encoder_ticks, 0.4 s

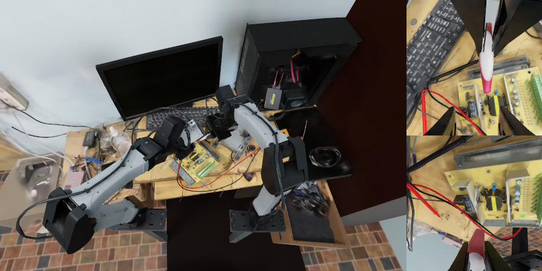R joints 21 95 77 -58 -25 82, 297 -34 147, 4 48 -88, -83 -47 -29, 13. L joints -37 64 47 -30 1 22, 256 33 176, 55 -43 -72, -78 -57 -25, 36. Camera -145 -8 893, 51 -1 -86, 1 -100 2
2292,3133,2923,1387,1760,2976,13,1624,2772,2585,1711,2056,2296,36

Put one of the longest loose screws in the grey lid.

2225,3175,2974,1310,1779,2838,0,1632,2818,2639,1617,1981,2050,36
